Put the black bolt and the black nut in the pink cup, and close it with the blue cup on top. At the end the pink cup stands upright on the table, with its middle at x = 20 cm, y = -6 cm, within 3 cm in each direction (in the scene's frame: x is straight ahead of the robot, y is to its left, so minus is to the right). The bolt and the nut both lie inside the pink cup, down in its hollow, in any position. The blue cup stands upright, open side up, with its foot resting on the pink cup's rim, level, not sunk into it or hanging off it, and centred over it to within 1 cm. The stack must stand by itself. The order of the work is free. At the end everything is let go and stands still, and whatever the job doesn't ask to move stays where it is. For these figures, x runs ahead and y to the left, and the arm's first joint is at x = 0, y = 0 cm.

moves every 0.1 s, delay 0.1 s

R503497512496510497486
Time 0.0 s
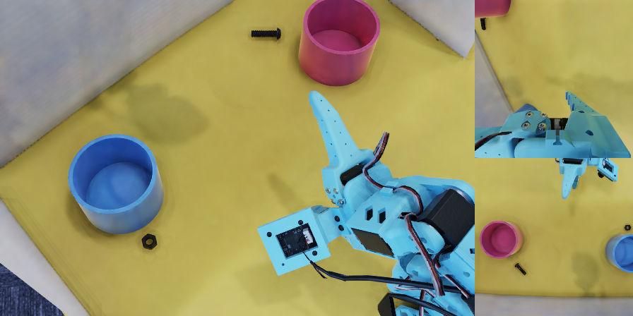C563 R516624303454579540538558428114

R507496522490518494486
R511494532487524493471
R511493537485526493479
R511492539485524493468
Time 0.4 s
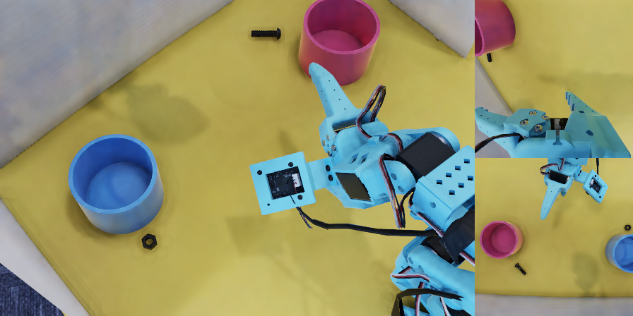C563 R519622313471588538521545413088

R511492539485522494479
R511492539485521494468
R510492539484519495478
R510492535486516495472
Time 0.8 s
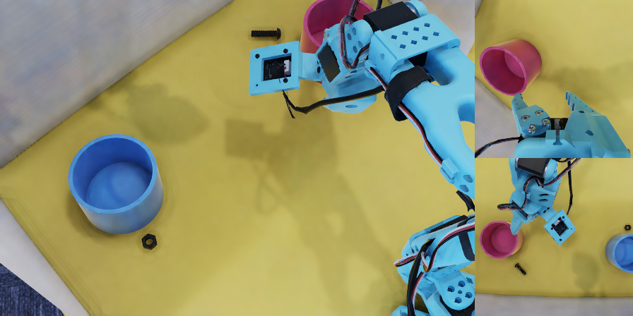C563 R523618331489596526494525404050

R509493532488514496482
R505496518493508498490
R502499506497503499500
hold
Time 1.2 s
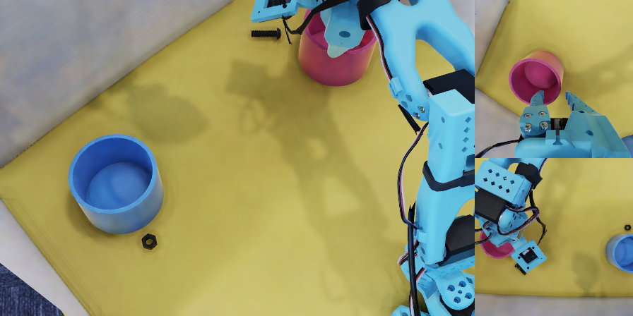C563 R525615341497599515480514403028

R501501498
R501501498
R501500498
hold
R501501498
R501501498
R502501498
R501501498
R501501498
hold
R501511498497500499500
R502522498495500499500
R503521502496501499493
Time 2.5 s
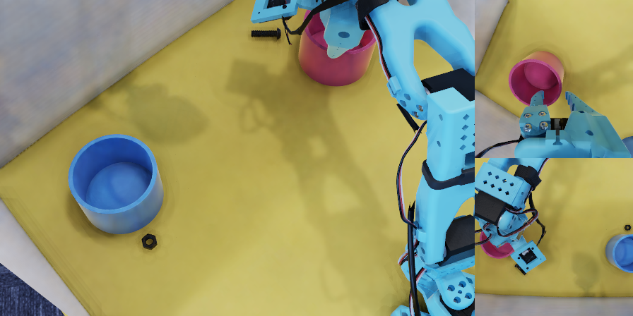C563 R525618341497599514480513403028

R504514507498502499493
R503508504498502499475
R501502501499501500478
R502501499499500500490
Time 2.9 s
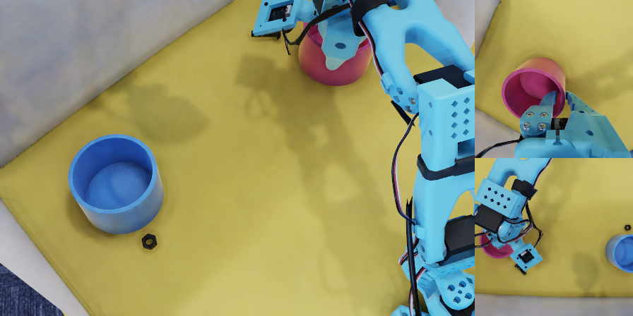C563 R526623343498599510478509403008

R502501499499500500495
R501500500500500500495
R500499501500501500495
R500489497501501500495
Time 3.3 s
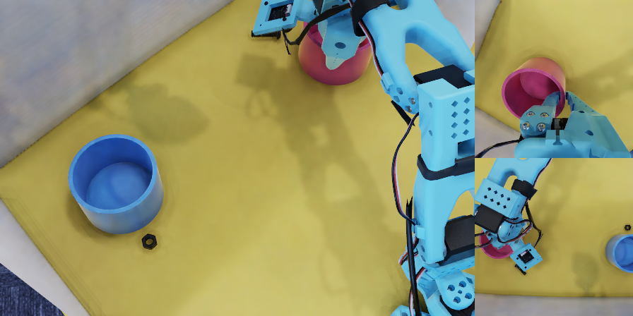C563 R526623343498599511478510403006

R501479494503500501495
R497482479501499501495
R495490465497499500495
R495497460495498499495
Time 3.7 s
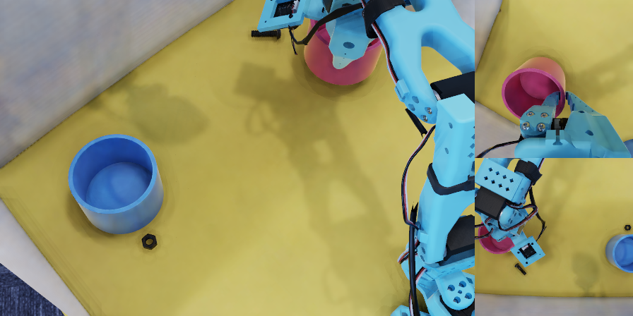C563 R527618337498599511475510404006

R490497461496495500495
R492497464496494499495
R493497467497493499495
R496499481498495499495
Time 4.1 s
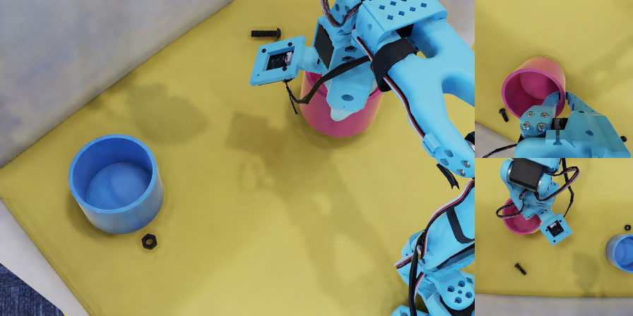C563 R524617322498600505480505402006

R497499494
R499499498
R498498498
R498498498
R498498498
R498498498
R498499498
R498498498
R499498499
R498499499
R499499498
R499498498
R499506498
R498513498
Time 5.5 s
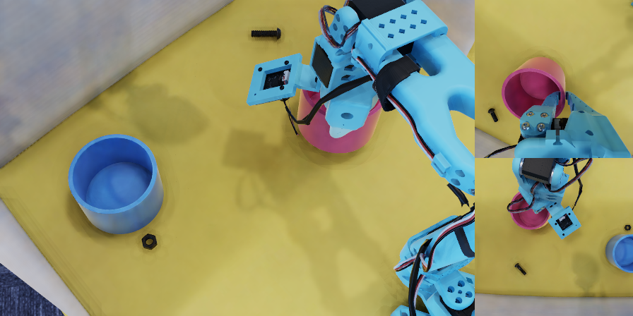C563 R524618319499600504482503402006

R499511498
R499507498
R498504498499499500518
R498501498499499500518
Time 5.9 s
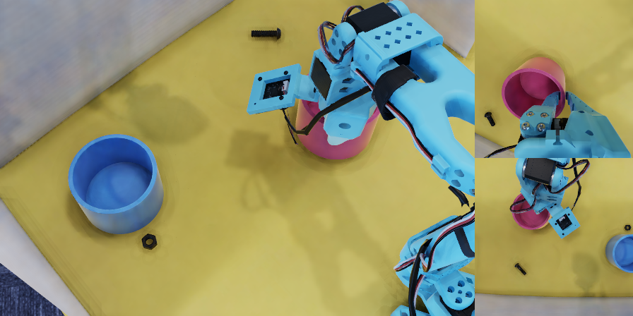C563 R524621319498600504482504402006

R499500498499499500514
R498500498
R499501498
hold
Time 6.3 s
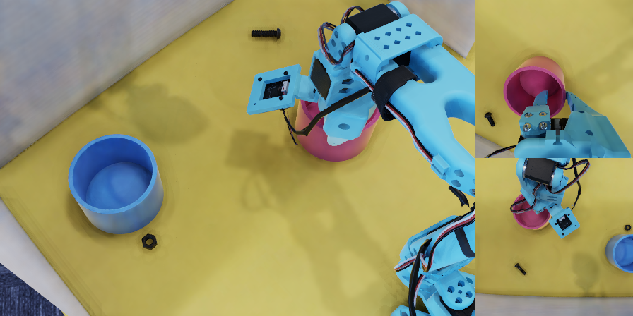C563 R524622319498600505482504402023

R498500499
R498498495499497500500
R497495490499495500500
R497484494500496500500
R498474499
R491481523508498504500
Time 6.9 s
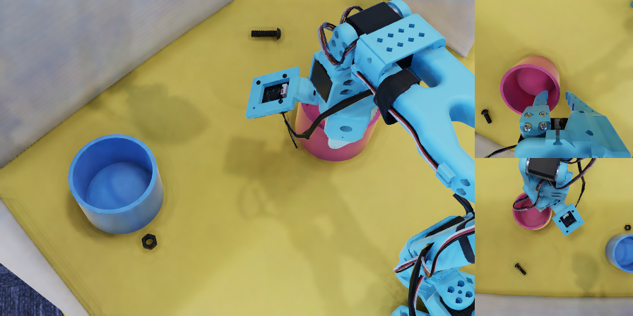C563 R524618318498600504484504401023

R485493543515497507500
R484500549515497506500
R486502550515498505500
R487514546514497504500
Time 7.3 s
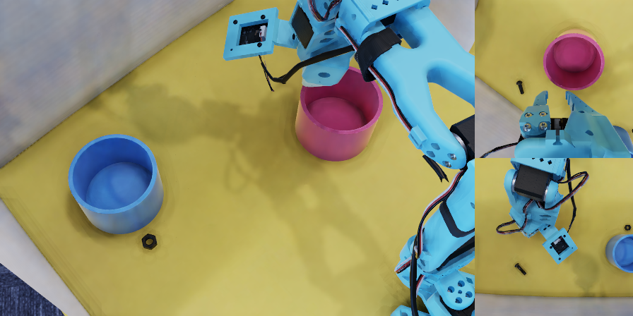C563 R516614334488596525488523403023

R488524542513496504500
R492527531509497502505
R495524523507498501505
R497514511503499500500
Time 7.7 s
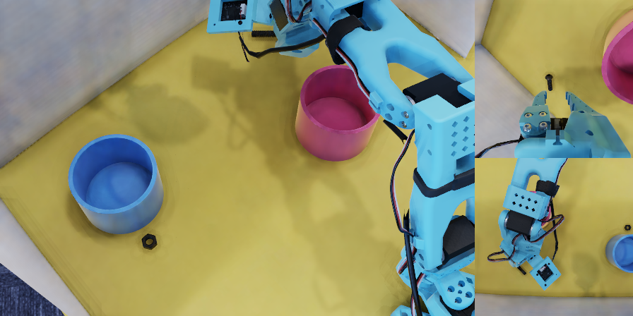C563 R511623351481589541490540409026

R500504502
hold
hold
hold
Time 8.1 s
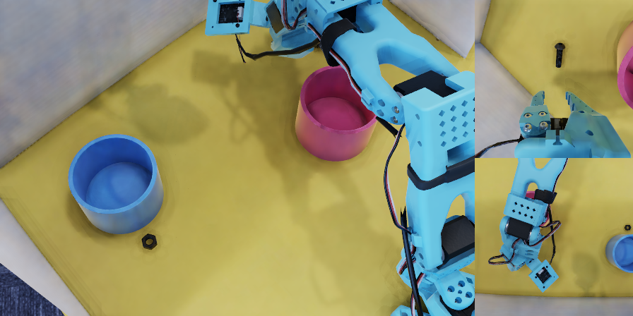C563 R511625352480588542490541409027

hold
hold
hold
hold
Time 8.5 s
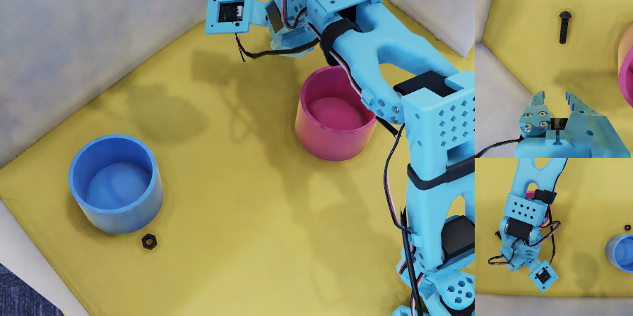C563 R511625352480588543490542410027

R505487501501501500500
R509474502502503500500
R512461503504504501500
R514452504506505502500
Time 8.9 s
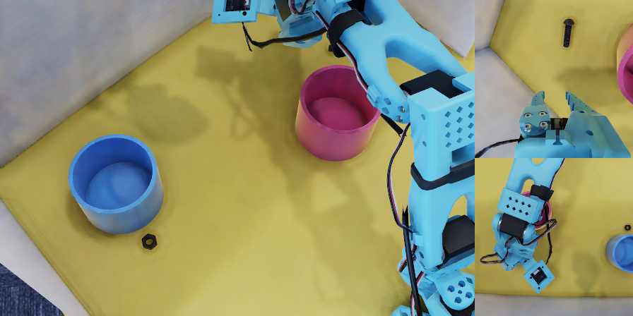C563 R513619353482588543488542410027

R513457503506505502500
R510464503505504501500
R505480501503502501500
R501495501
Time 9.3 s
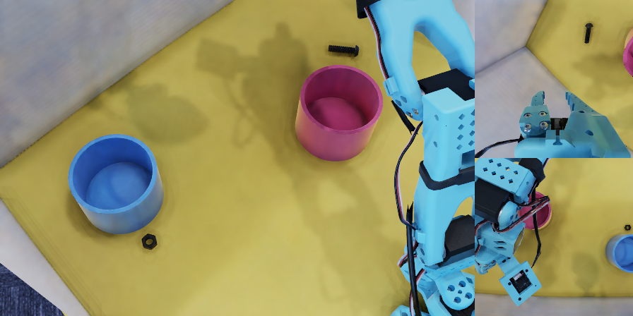C563 R518602355482583552481549415027

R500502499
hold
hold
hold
